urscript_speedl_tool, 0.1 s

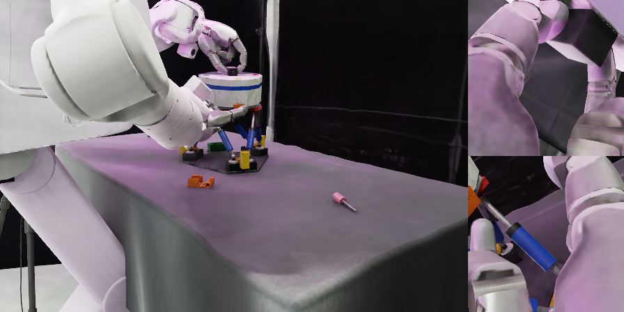R 3 103 954, 74 -36 58, 52 -25 -82, 51, tips -56 -67 199, -53 -127 198, -27 -78 95, -8 -80 90, 11 -87 79. L -7 20 1089, 22 88 -42, 92 -4 39, 22, tips -49 80 192, -48 113 193, -30 81 94, -8 84 90, 10 90 79. Camera 267, 0 22 98, 100 0 0

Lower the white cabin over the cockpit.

speedl(in_tool([0.000, 0.000, 0.000, 0.00, 0.00, 0.00]), a=5) # right
rq_move(111) # right
set_thumb([0.000, 0.000, 0.000]) # right
set_index([0.000, 0.000, 0.000]) # right
set_middle([0.000, 0.000, 0.000]) # right
set_ring([0.000, 0.000, 0.000]) # right
set_little([0.000, 0.000, 0.000]) # right
speedl(in_tool([0.013, -0.002, -0.006, 0.00, 0.00, 0.00]), a=5) # left
rq_move(255) # left
set_thumb([0.000, 0.000, 0.000]) # left
set_index([0.000, 0.000, 0.000]) # left
set_middle([0.000, 0.000, 0.000]) # left
set_ring([0.000, 0.000, 0.000]) # left
set_little([0.000, 0.000, 0.000]) # left
